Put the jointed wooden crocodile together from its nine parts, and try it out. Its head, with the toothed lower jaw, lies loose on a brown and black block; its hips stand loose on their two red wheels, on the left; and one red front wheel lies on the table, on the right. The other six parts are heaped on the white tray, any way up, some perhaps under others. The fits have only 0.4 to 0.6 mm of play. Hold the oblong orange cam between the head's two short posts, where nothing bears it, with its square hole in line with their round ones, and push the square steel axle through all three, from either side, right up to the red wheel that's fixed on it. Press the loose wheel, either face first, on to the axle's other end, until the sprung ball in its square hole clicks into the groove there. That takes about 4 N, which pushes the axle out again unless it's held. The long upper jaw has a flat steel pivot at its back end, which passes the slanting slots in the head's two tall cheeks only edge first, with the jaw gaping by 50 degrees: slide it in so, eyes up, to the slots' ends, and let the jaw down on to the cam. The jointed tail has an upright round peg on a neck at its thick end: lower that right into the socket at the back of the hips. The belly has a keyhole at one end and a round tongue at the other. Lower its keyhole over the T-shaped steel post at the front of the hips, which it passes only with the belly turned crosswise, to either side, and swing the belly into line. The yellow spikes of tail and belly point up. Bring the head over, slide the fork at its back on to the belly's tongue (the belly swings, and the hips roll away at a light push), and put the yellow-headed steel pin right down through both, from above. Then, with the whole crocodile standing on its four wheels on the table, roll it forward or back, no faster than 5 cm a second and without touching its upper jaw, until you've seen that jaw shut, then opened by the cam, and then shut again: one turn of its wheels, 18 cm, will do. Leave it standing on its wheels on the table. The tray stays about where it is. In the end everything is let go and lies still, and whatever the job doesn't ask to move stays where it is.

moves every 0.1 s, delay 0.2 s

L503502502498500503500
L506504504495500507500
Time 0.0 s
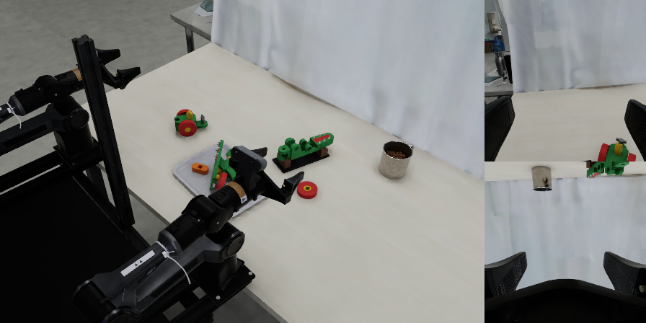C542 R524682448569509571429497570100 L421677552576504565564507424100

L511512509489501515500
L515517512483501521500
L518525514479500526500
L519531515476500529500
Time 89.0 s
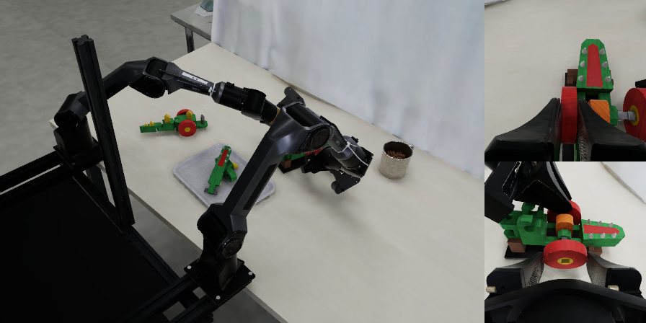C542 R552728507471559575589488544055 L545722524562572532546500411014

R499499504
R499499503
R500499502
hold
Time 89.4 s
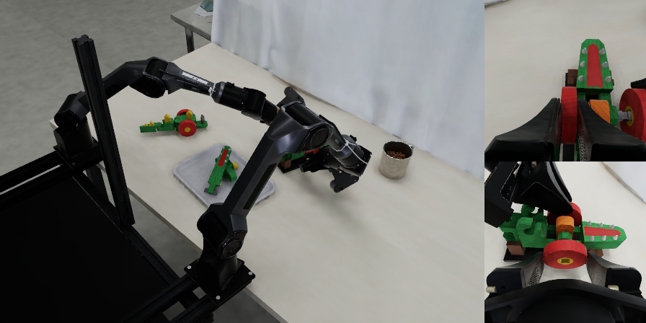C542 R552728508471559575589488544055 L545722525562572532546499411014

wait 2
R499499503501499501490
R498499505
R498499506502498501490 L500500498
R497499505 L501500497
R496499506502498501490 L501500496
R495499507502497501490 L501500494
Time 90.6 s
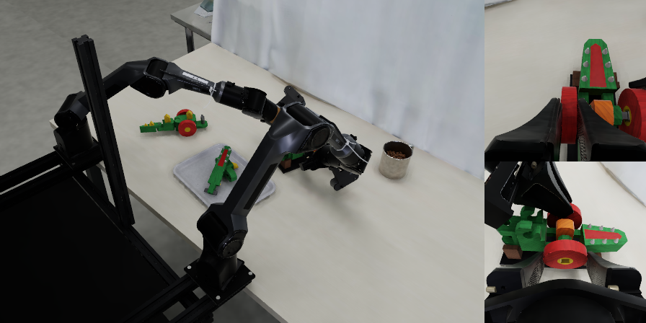C542 R552728510470558575588487545055 L545722526561572534548500412014

R494499504 L502500490
R495499502 L502500490
R495499501 L502500490
R496499501 L501500492
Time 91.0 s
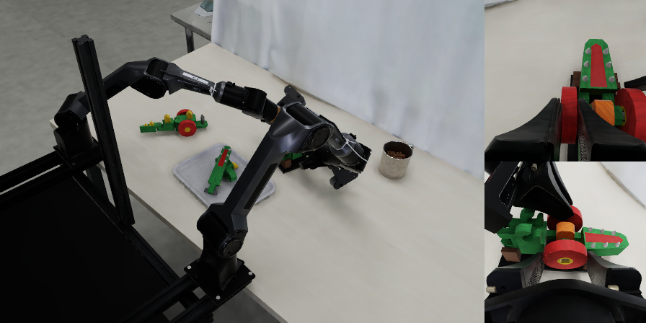C542 R551728511469558575588487546055 L545722526561572533548500412014

R497499501 L501500493
R497499501 L501500493
R497499501 L501500494
R497499501 L501500494
R497499501 L501500495
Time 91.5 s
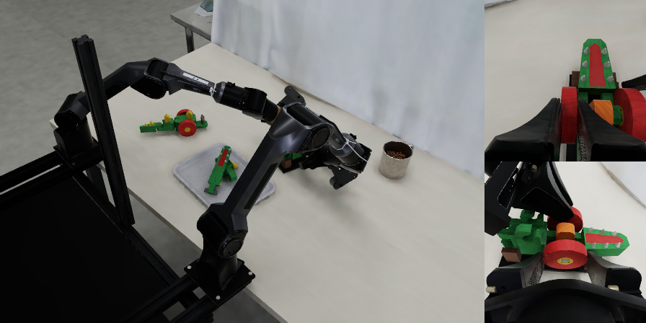C542 R551728511469558575588487546055 L545722526561572533548500412014

R497499501 L501500495
R497499501 L501499495
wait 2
R501499498500501500490 L500500501
R503499496500503500490 L499500504
R503500495499503500490 L498500505
R504500494499504500490 L498500506
R504500495499503499490 L498500506
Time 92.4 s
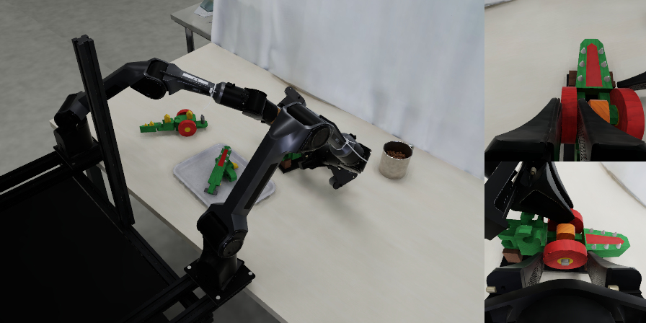C542 R550728511468557575588488546055 L545722525562571532547500411014

R504500495499503499490 L498500506
R504500496 L498500507
R504500496 L498500507
R504500496 L498500506
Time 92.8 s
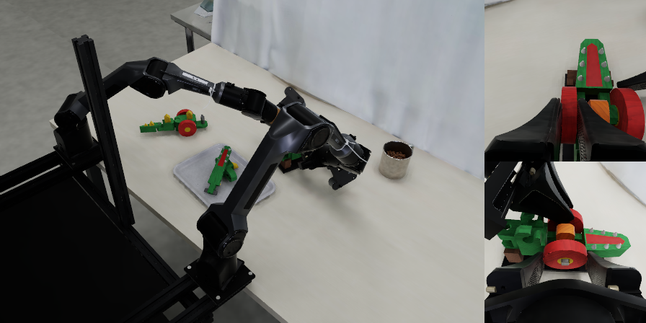C542 R550728511468557576588489545055 L545722525562571532546499411014

R504500496 L498500506
R504500497 L498500506
R504500497 L498500506
R504500498 L498500506
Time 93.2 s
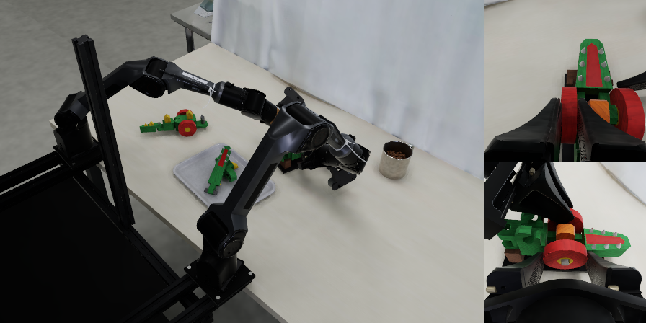C542 R550728511469558576589489545055 L545722524563571531545499411014

R504500498 L498500506
R503500499 L498500506
R502500500 L498500505
L499500505
L499500505
L499500505
L499500504
L499500504
L499500504
L499500504
L499500503
L499500502
hold
R501500499500500500530 L500500501500500500514
R501500499500500500530 L500500500500500500507
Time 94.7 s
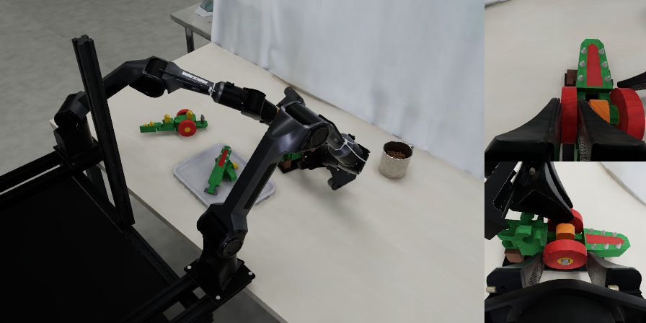C542 R550728511470558576589489545057 L545722524563571531545499411014

R501500500500500500525
R500501500500500500506
hold
hold
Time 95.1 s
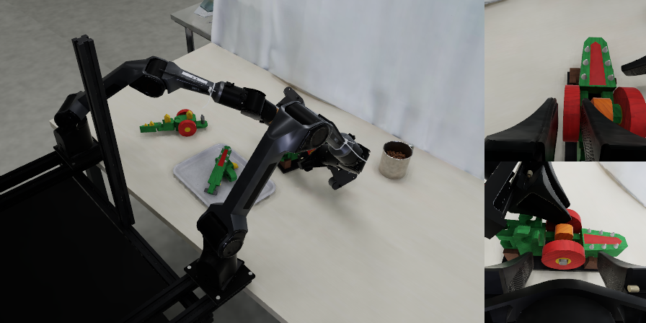C542 R551727511470558576589488544083 L544722525562572532546500411020

hold
hold
hold
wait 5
R496496493500497502500 L493493493
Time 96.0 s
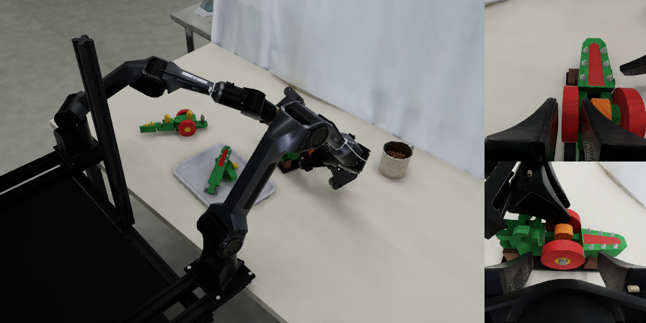C542 R551727511470558576589488544084 L544722525562572531546499411020

R493491487500495502500 L487487485500501500500
R496487481500495502500 L482477484503504502500
R499484478500496502500 L481470483505508503500
R501486481 L480469485514520510532
R500489485 L478472487521530518532
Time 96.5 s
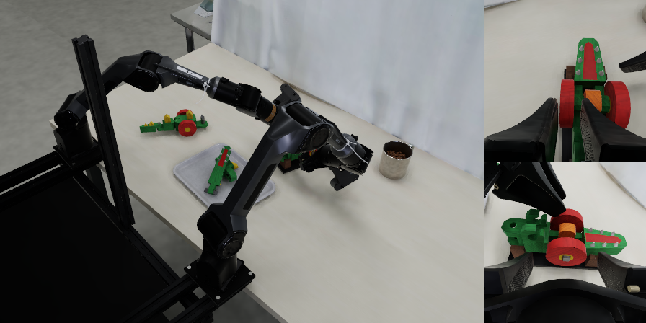C542 R551725507468557576588488547084 L541714521563571530543500410020

R497494491 L472483485525540525519
R495496495 L467492481526545528500
R495498497 L465499476524549528500
R495498497 L462504474522552528500
